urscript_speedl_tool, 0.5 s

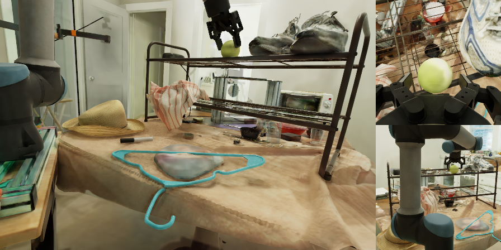R 132 -121 713, 44 87 23, 46 1 -89, 85. Camera 232, 2 23 97, 100 -8 0

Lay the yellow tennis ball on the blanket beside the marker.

speedl(in_tool([0.004, -0.001, 0.010, 0.00, 0.00, 0.00]), a=5)
rq_move(0)
